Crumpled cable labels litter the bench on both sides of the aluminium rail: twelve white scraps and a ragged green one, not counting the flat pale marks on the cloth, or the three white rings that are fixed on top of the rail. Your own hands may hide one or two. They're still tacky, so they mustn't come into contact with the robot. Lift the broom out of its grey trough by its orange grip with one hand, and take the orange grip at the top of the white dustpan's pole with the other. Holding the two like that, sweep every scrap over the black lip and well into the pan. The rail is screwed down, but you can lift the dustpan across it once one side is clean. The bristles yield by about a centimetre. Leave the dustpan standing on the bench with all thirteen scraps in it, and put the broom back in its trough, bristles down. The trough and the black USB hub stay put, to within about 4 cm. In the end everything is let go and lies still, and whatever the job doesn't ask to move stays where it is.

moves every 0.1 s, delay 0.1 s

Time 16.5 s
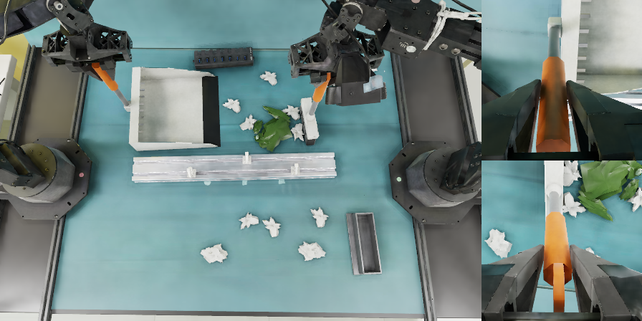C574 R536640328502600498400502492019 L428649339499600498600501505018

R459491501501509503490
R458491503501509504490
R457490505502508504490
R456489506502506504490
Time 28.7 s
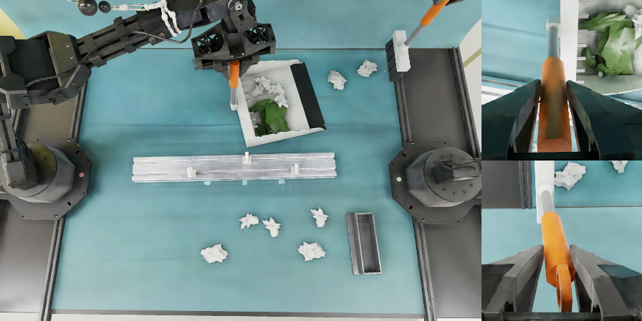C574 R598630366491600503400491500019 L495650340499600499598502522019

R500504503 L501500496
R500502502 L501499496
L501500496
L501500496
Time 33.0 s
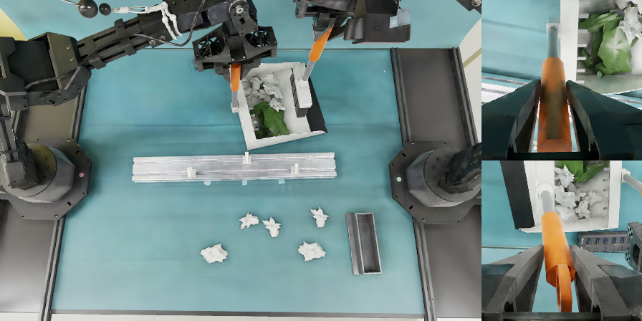C574 R537618337486599499402486490019 L495650338499600498598501521019

R525486467500502499490
R525486466500502499490
R526491464499502498490
R528495464
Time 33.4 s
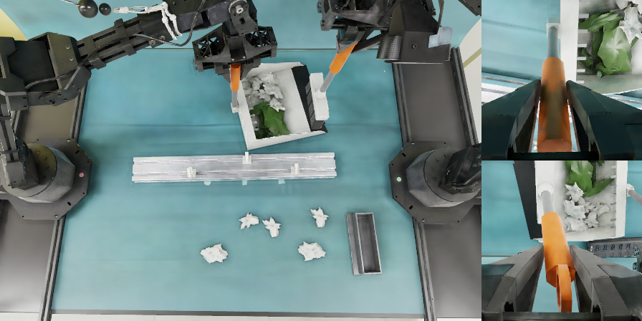C574 R545613326486599500401487493019 L495650338499600498598501521018

R528498465499502498490
R528501465
R528504464500502498490
R527505466
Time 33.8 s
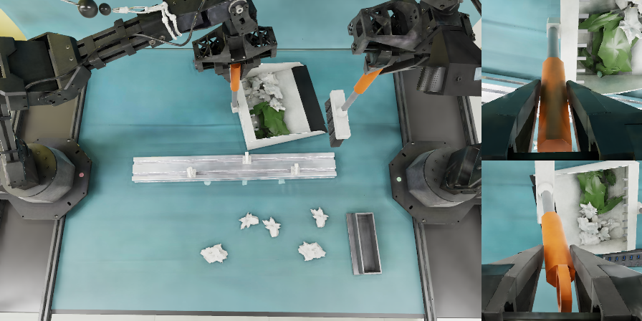C574 R555611314487599500401487495019 L495650338499600498598501521018

R527506466499501498490
R527508467499501498490
R525509469499501497490
R524513469499501497490
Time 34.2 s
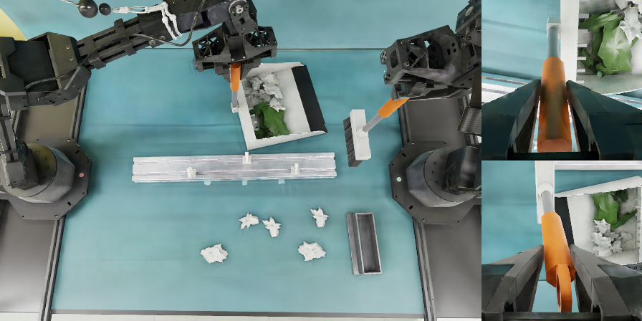C574 R563611303487599501401487497019 L495650338499600498598501521018

R525517469499501497490
R524519470499501497490
R523520470499501497490
R523520470500501497490
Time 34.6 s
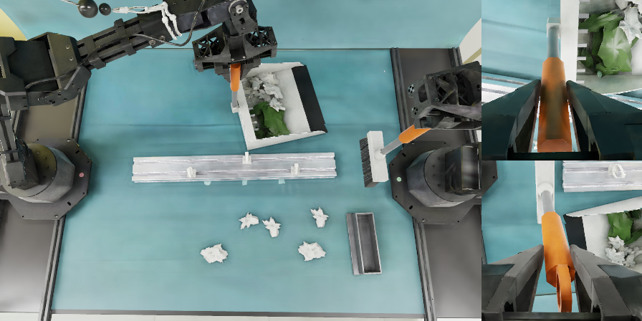C574 R572615293488599500401488500019 L495650338499600498598501521018

R520519472
R519518474
R517517477500500497490
R515516479
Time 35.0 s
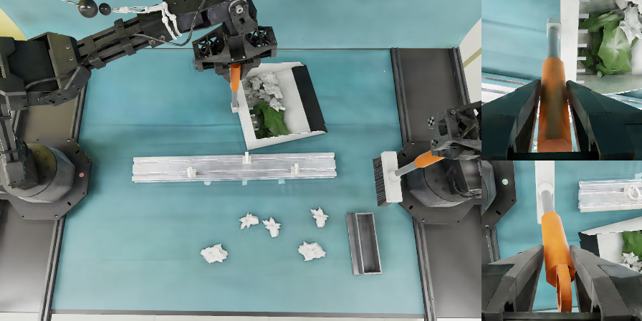C574 R579619283488599500401488501019 L495650338499600498598501521018

R512514483
R509513486
R505510491
R504511493501501497490
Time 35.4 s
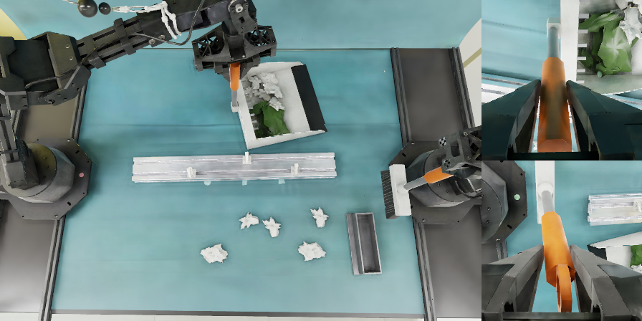C574 R582621279489599499401489500019 L495650339499600498598501521018

R503512494501501497490 L501500498
R503512493 L501500498
R503512494 L501500498
R503512494 L501500498
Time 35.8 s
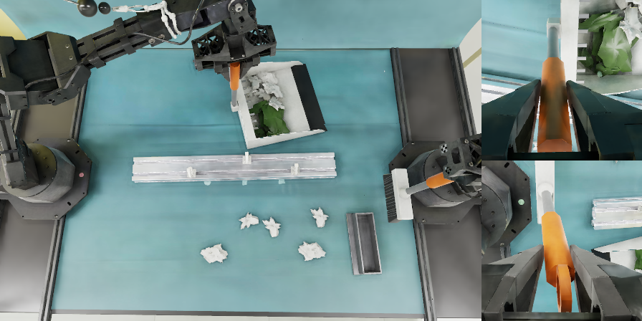C574 R584623277489599499401489501019 L495650339499600498598501521018

R503512493
R502511494 L501500498
R501509497 L501500498
R500507499 L501500498
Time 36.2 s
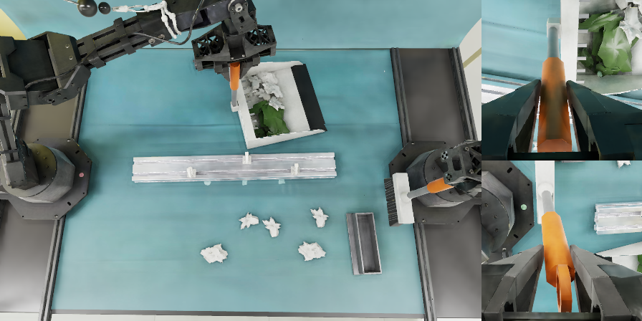C574 R584625275489599499401489501019 L495650339499600498598501521018

R500507499 L501500498
R500507499
R499506498
R500505499
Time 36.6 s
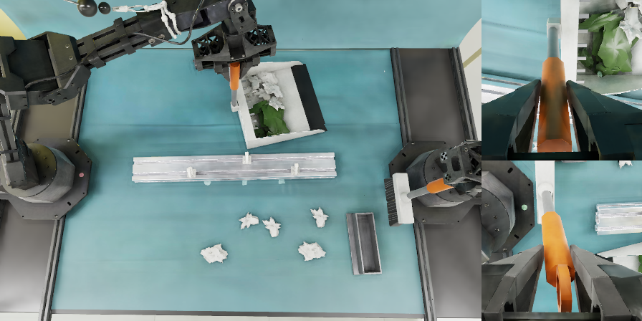C574 R585626276490599499401490501019 L495650339499600498598501521018

R499504499
R499502499
hold
hold
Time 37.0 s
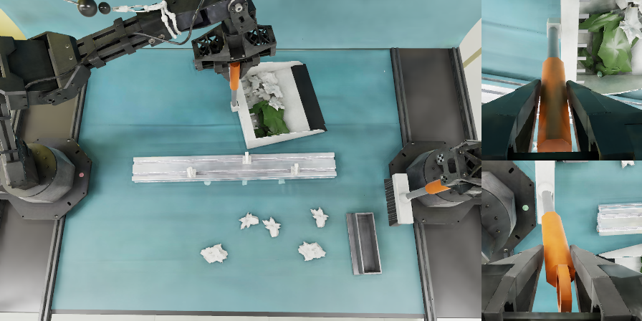C574 R584626275491600500400491501019 L495650339499600498598501521018

hold
hold
R493497499 L493487498501500495490
R486494497500501500490 L486475497502500491490
R484492496 L483467496503500490490
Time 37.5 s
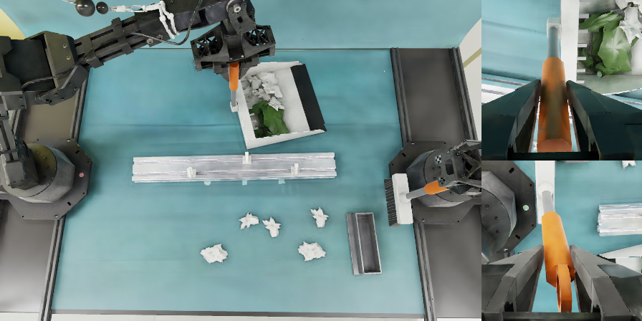C574 R583627275493600501400493501019 L494648338502600499598498521018

R479492497 L483460496503500490490
R475493497 L484457497503500489490
R474494498 L484457498502500490490
R469494497499501502490 L488457494502499493490
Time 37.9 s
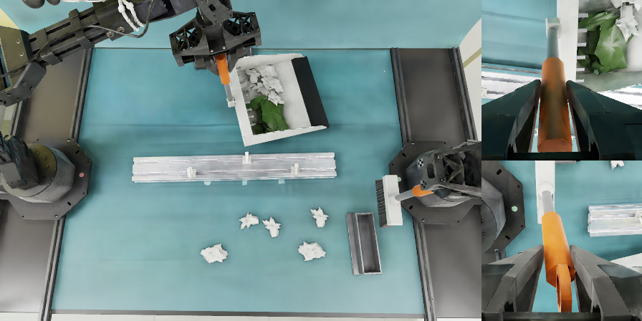C574 R575626274493600501400493502019 L489636336512599502597488520019

R465495496 L492458490501499496490
R465494496499501503490 L494467478500500497490
R469494497499502503490 L494475466501501497490
R473494497499502503490 L494482458501503497490
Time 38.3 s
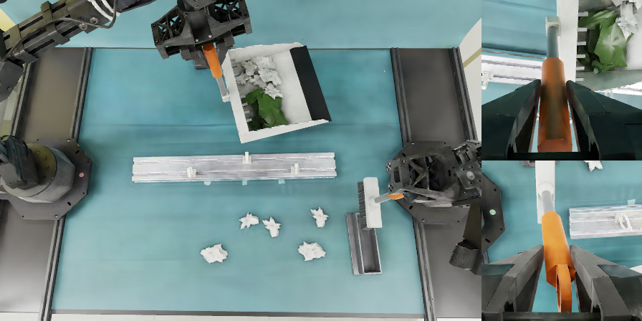C574 R564626272493600502400493503019 L486626330514599502597486522019

R476493494 L490490457500504498490
R478493492499501502490 L486495459500503498490
R481492491499502502490 L485497464500502498490
R494495491499502503490 L482497465500503498490
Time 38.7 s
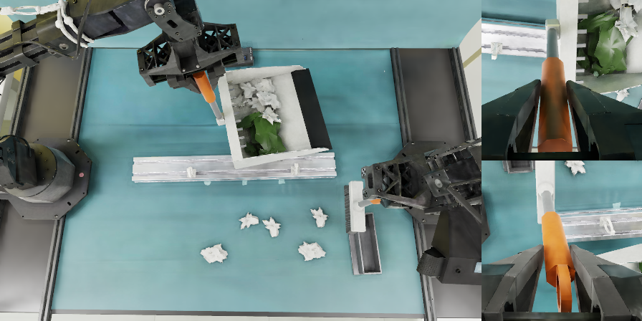C574 R557627270495600502400495505019 L482624315514599502597485517019

R507497491499501503490 L479498466500503499490
R514498492499501503490 L478498467501504499490
R512498497 L476499468500504499490
R506498500 L473500469500503499490
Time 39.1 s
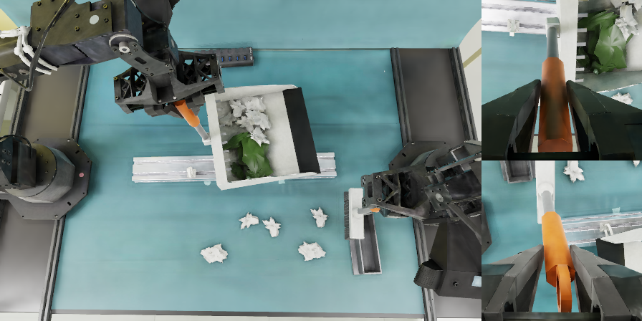C574 R559627267494600502400494507019 L474624303515599501598485512019

R502497501 L472500471500503499490
R502496502 L471501473
R502496501 L470501474500503499490
R502496501 L472502477
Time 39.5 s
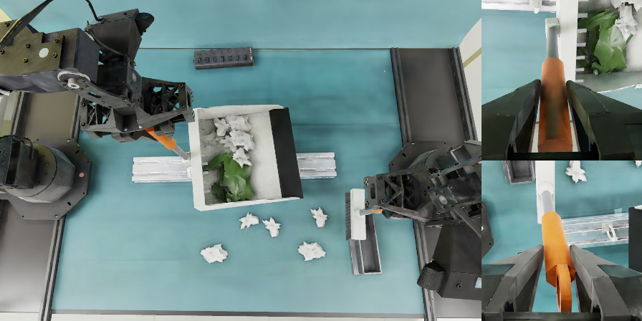C574 R559627267493600502401493507019 L464623293516599501598484509019

R501497501 L471503477500503500490
R500498501 L469504478
L469504478500503501490
L469504478
